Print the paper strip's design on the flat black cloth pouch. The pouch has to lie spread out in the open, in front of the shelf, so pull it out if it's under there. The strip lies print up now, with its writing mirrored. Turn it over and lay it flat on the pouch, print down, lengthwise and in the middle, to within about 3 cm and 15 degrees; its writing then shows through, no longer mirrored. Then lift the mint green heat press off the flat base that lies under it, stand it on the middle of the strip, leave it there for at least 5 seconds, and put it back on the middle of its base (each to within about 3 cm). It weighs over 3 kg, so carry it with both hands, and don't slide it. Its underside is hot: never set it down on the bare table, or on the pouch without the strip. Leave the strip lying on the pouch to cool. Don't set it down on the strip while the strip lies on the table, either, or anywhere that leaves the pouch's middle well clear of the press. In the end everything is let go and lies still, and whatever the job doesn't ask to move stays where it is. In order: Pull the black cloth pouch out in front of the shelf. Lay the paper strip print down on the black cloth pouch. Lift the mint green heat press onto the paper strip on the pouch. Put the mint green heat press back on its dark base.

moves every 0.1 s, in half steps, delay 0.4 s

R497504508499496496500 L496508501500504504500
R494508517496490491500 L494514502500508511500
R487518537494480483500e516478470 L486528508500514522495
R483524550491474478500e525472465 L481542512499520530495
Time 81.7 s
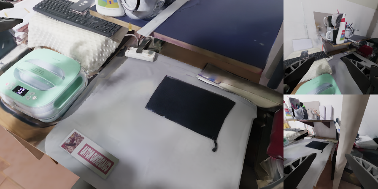C553 R574614244519527594598499480083e491626173 L418582376579528554556500417082e353611281

R474538561485468473500 L474556516495524538495
R474540570483464468500 L472562515495528543500
R473536575484460465500 L468562517498528544500
R474534577486460465500e573474485 L468562517498528544500
R474536577485460467495e579468487 L470564516496530545494
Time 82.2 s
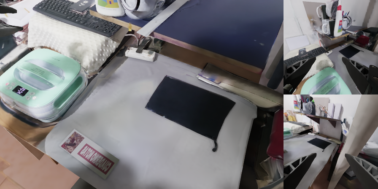C553 R570619254507532595598480499083e497623169 L415591378579546541541510409077e348601285

R470544572483460468495 L470562518496530545494
R473538575484462465500 L470564516496530545494
R473536575484460465500 L469564514496530545500
R471534575486460465500 L470564516496530545500
R474536577486460465500 L472564515496530546500
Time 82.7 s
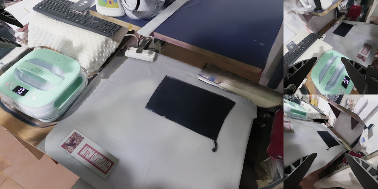C553 R563629273486546588580453537079e515617168 L407607382561577520508519402071e346584297

R473536575484460465500 L471564513496530546495
R475536574484460465500 L471564513496530545495
R475536574484460465500 L472556511496526540500
R477534573486460465500 L476550509497524536500
R476530576486460465495 L483534506498516522500
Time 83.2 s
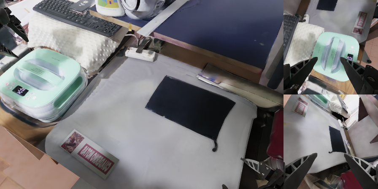C553 R557638293476564573542439568078e537611178 L400624386527596505472513405066e351574310

R475530580486462465495 L489522504499510513500
R474526583488460464500 L494512502499504509500
R473528581486460465500 L500504500
R475528580487462466500
R475530578487462466500e505488612
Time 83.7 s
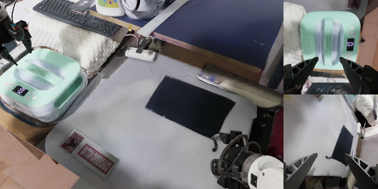C553 R550649313478583551489446584074e552608203 L394635389501600500454501411063e356569318

R476532578486460465500e501476609
R478532577486460463500
R478532575484462463500
R478534575484462463500
R481530567488466468500e473462592
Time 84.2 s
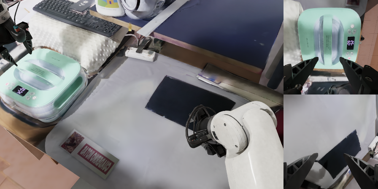C553 R545657331490593535449465578074e552611230 L394635389500600500453500411063e357569318

R483526556487470473500e476458578
R497516537491480478500
R494510528495488487500
R501506513498494494500
R498500505e503486507
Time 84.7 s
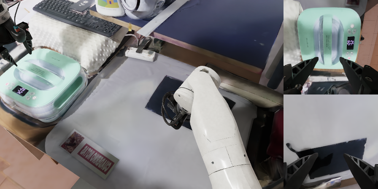C553 R540666348510597523419494559074e546606253 L394635389500600500453500411063e357569318

Re506486504
R504498500
hold
hold
hold
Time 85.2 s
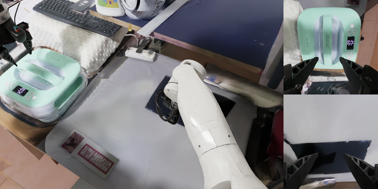C553 R539667352514597522416500554074e543602260 L394635388499600500453500411063e357569318

hold
R500508500
R499514503
R500526504497498499500
R497536503e495494510
R498538501e498496505
R503530503499498498500
R499520503
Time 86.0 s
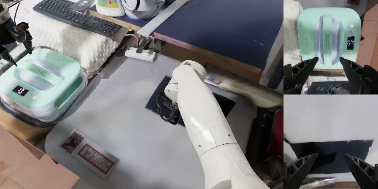C553 R539669353514596522415500553074e543602260 L394635388499600500453500411063e357569318

R497518497
R497510499
R497506499
R496502500
R496502500
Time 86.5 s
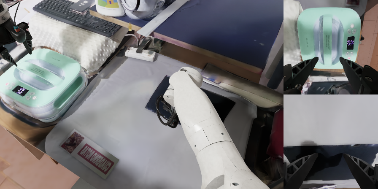C553 R539676353514597522415501552074e542602262 L394635388499600500453500411063e357569318

R496502500
hold
hold
hold
R500504500
R500506500
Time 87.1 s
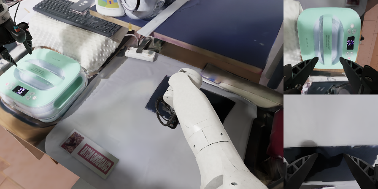C553 R539676353514597522415501552074e541602262 L394635388499600500453500411063e357569318

R500508500
R500506500
R500508500
R503506501
R502508499
R501510497
R501512497e505492502
R500500500
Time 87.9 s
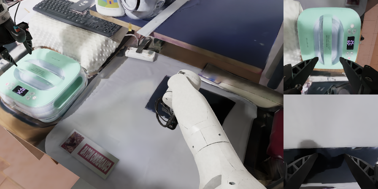C553 R539678354514597522415500552074e541602262 L394635388499600500453500411063e357569318

R500500500
hold
hold
R499502496
R498502494
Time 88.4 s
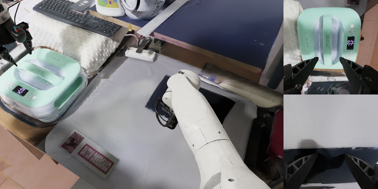C553 R538678354514597522415500553074e541601263 L394635388499600500453500411063e357569318

R491504482
R485506472
R474506454
R465506443
R458508435
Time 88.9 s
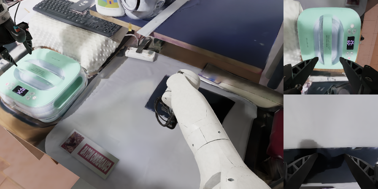C553 R538678353514596522415501553074e542602261 L394635388499600500453500411063e357569318

R454508430
R453508428
R455508427
R454508426
R454508426
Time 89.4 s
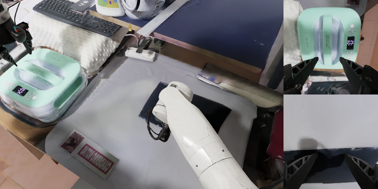C553 R529678338515596522415501553074e548605251 L394635388499600500453500411063e357569318

R452508426
R454508426
R458508430e515492473
R461508433e515488479
R470504445
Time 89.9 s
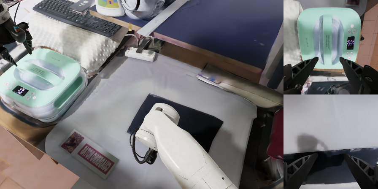C553 R519678323515596523415500553074e551607242 L394635388499600500453500411063e357569318

R476502456
R485488473
R492472486e516470507
R499458498e520458512
R506450504
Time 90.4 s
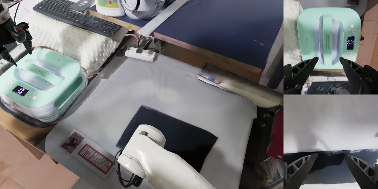C553 R511678309514596522415500553074e554605237 L394635388499600500453500411063e357569318

R504460505
R502472506
R503486503e510470509
R503492503e509474507
R508496503
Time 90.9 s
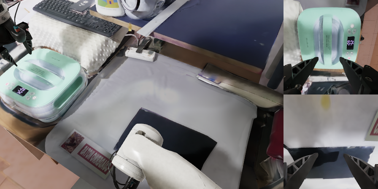C553 R510669307514597521415501552074e556600238 L394635388499600500453500411063e357569318

R503498501
hold
hold
hold
hold
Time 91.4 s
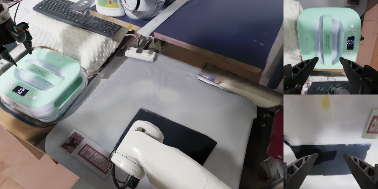C553 R510668307514597521415501553074e557597240 L394635388499600500453500411063e357569318

hold
R489498500501500502484
R477498500497500503484
R450498498491500505479e488486546
R434498496488502509486e479482562
R420494499485502510480
R407494497481502512486
R412494500483502511493
R423498495485502510500e461486560
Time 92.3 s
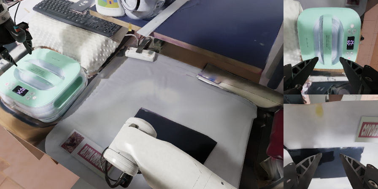C553 R500667306509598516415499553046e554597247 L394635388499600500453500411063e357569318

R445500498490502506500e476472548
R472498505496500501500
R488500502
R496500500e497490508
Re498490507
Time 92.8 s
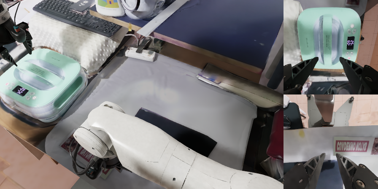C553 R480666305500600502416499554033e546596260 L394635388499600500453500411063e357569318

hold
hold
hold
hold
hold
